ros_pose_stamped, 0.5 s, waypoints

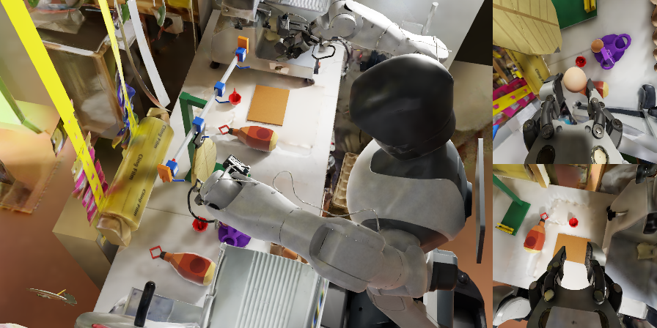R 432 -457 232, 74 19 -65, 25 -97 0, 37. L 482 139 219, 29 -34 -89, -87 28 -40, 40. Camera 239 700 1335, 14 -53 -84, -97 -26 1
right_pose: {position: {x: 0.4321, y: -0.4570, z: 0.2317}, orientation: {x: -0.900, y: -0.117, z: -0.416, w: 0.053}}
right_gripper: {position: 0.0373}
left_pose: {position: {x: 0.4817, y: 0.1386, z: 0.2188}, orientation: {x: -0.552, y: 0.801, z: -0.231, w: 0.024}}
left_gripper: {position: 0.0404}

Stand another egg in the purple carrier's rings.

right_pose: {position: {x: 0.4320, y: -0.4569, z: 0.2316}, orientation: {x: -0.900, y: -0.117, z: -0.416, w: 0.053}}
right_gripper: {position: 0.0375}
left_pose: {position: {x: 0.4395, y: 0.1617, z: 0.0950}, orientation: {x: -0.464, y: 0.882, z: -0.066, w: -0.041}}
left_gripper: {position: 0.0353}
